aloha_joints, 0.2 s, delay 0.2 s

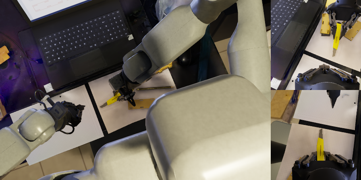R joints 36 78 -108 112 75 -26 -3, 258 66 34, -9 30 -95, 96 29 0, 20. L joints 135 10 -58 -130 -50 28 4, 255 188 79, 21 -42 -88, -90 -43 -1, 0. Camera 66 57 1283, 15 -5 -99, -31 -95 0
[2.357, 0.171, -1.005, -2.269, -0.865, 0.490, 0.064, 0.00, 0.627, 1.355, -1.891, 1.952, 1.304, -0.454, -0.052, 0.22]

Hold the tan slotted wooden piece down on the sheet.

[2.522, 0.425, -1.059, -2.280, -1.015, 0.414, -0.165, 0.00, 0.657, 1.258, -1.963, 2.088, 1.257, -0.440, 0.015, 0.11]
